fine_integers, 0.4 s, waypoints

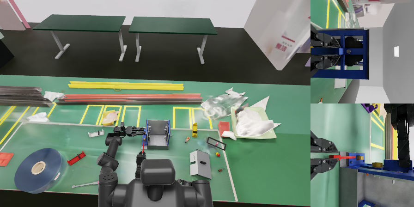R 387 121 42, 87 3 -49, 3 -100 0, 14. L 522 111 194, 4 -100 4, -100 -4 0, 18. Camera -105 0 1324, 64 2 -77, 4 -100 1
38684,12087,4189,-26982,-415,-15738,1405,52220,11127,19417,12065,-11649,12563,1810

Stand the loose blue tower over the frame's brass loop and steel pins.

39252,11930,3999,-27018,-441,-15738,0,51710,11248,18152,12310,-11652,12276,312
